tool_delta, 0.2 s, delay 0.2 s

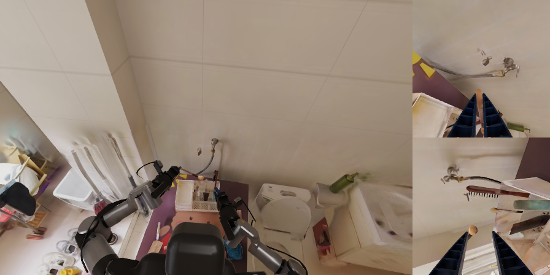R 79 1022 544, -29 29 91, 3 95 -30, 37. L -130 970 657, 35 43 83, 52 -83 21, 8. Camera 1229, 2 73 68, 100 -3 0

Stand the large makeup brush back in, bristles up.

R458494514500498497501 L440454484486505448492
